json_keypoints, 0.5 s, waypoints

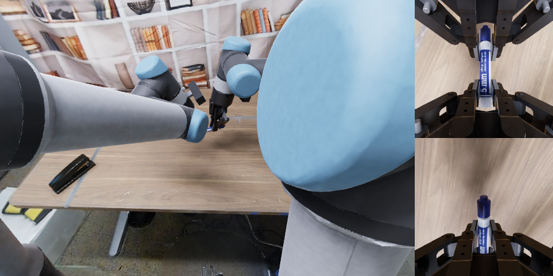R 565 7 138, -8 21 -97, -94 -35 0, 16. L 545 62 137, 15 -40 -90, -94 -34 0, 16. Camera 28 17 633, 69 2 -73, 2 -100 -1
{"right": {"points": [573.6, -17.8, 255.1, 581.3, 13.5, 138.2, 547.8, 1.2, 138.1]}, "left": {"points": [527.1, 110.1, 245.4, 528.1, 55.6, 137.0, 561.9, 68.0, 137.1]}}

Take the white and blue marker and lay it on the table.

{"right": {"points": [573.6, -17.8, 255.1, 600.1, 20.5, 138.2, 529.0, -5.7, 138.1]}, "left": {"points": [526.5, 109.9, 243.7, 534.7, 58.4, 135.2, 553.5, 65.3, 135.2]}}
